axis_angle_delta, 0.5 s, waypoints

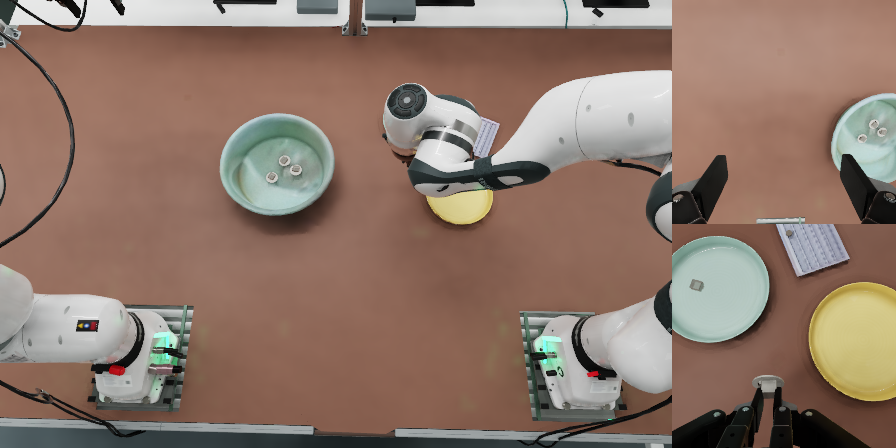R 448 -138 105, 19 -18 -97, -72 -70 -1, 15. L 612 523 417, 3 -5 -100, 1 -100 5, 89. Camera -55 37 1038, 33 1 -94, 1 -100 -1

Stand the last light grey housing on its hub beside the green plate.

right position: 5.1 5.8 -3.9; rotation: -0.51 -0.64 0.58 30.9; gripper: 0.5
